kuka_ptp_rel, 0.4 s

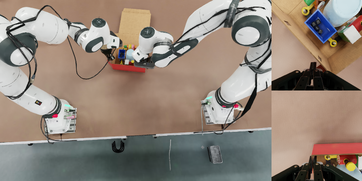R joints 18 22 40 -130 -24 144 -92, 265 -65 80, -1 -1 -100, 19 98 -1, 6. L joints -32 11 -14 -141 3 149 3, 327 182 80, -3 1 -100, -79 -61 2, 3. Camera -255 16 1139, 31 0 -95, -6 -100 -1

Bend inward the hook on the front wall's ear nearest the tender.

R: GRIP(0.0)
L: PTP_REL {A1 0.57, A2 0.18, A3 -0.75, A4 0.15, A5 0.25, A6 0.19, A7 6.11}
L: GRIP(0.2)
